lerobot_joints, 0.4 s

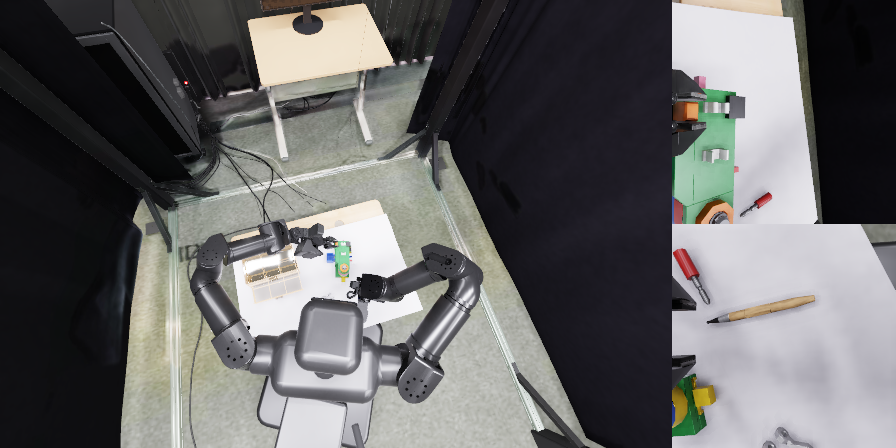R joints -117 -29 149 -146 10 28 39, 271 -118 107, 18 5 -98, 10 99 7, 32. L joints -80 45 -113 -97 64 2 -25, 450 11 128, 8 -84 -54, -100 -9 0, 16. Camera 66 -6 1294, 38 2 -92, 8 -100 2
{"right_j1.pos": -116.8, "right_j2.pos": -29.1, "right_j3.pos": 148.9, "right_j4.pos": -146.0, "right_j5.pos": 9.7, "right_j6.pos": 28.3, "right_j7.pos": 39.4, "right_grip.pos": 31, "left_j1.pos": -79.9, "left_j2.pos": 44.9, "left_j3.pos": -113.5, "left_j4.pos": -96.5, "left_j5.pos": 63.8, "left_j6.pos": 1.6, "left_j7.pos": -25.4, "left_grip.pos": 15}

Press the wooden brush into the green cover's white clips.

{"right_j1.pos": -117.0, "right_j2.pos": -27.0, "right_j3.pos": 151.0, "right_j4.pos": -147.6, "right_j5.pos": 12.7, "right_j6.pos": 29.2, "right_j7.pos": 39.4, "right_grip.pos": 31, "left_j1.pos": -79.9, "left_j2.pos": 44.9, "left_j3.pos": -113.5, "left_j4.pos": -96.5, "left_j5.pos": 63.8, "left_j6.pos": 1.6, "left_j7.pos": -25.4, "left_grip.pos": 0}
